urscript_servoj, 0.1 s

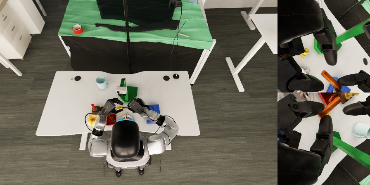R joints -37 -44 41 -29 54 54 -41, 286 -1 197, 0 83 -56, 100 1 1, 9, tips 4 76 128, 3 92 123, -44 44 62. L joints -13 21 -10 -32 3 56 -14, 288 47 207, 0 -87 -50, -100 0 0, 32, tips 16 -61 130, 15 -98 133, -33 -36 59. Camera -162 -46 1157, 50 -2 -86, -5 -100 0
servoj([-0.6391, -0.7600, 0.7170, -0.5135, 0.9390, 0.9430, -0.7174]) # right
rq_move(231) # right
set_thumb([0.004, 0.076, 0.128]) # right
set_index([0.003, 0.092, 0.123]) # right
set_middle([-0.044, 0.044, 0.062]) # right
servoj([-0.2289, 0.3729, -0.1765, -0.5525, 0.0522, 0.9849, -0.2431]) # left
rq_move(172) # left
set_thumb([0.016, -0.061, 0.130]) # left
set_index([0.015, -0.098, 0.133]) # left
set_middle([-0.033, -0.036, 0.059]) # left

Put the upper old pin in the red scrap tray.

rq_move(255) # right
servoj([-0.2275, 0.3526, -0.2056, -0.5399, 0.0652, 0.9742, -0.2195]) # left
rq_move(176) # left
set_index([0.015, -0.097, 0.133]) # left
